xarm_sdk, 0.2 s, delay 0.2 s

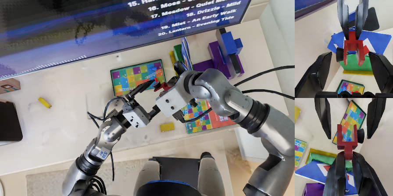R 315 15 173, 17 50 -85, 68 56 47, 10. L 303 49 157, 66 -75 -2, -67 -57 -48, 57. Camera 156 -6 850, 18 12 -98, 3 -99 -12
right.set_servo_cartesian([314.9, 14.9, 173.3, 150.9, -14.2, 137.6])
right.set_gripper_position(100)
left.set_servo_cartesian([302.9, 49.2, 156.5, -92.9, -61.4, -136.1])
left.set_gripper_position(590)

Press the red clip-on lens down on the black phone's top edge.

right.set_servo_cartesian([311.0, 3.7, 184.3, 150.9, -9.6, 141.0])
right.set_gripper_position(0)
left.set_servo_cartesian([270.2, 86.5, 158.3, -93.2, -61.7, -135.9])
left.set_gripper_position(604)
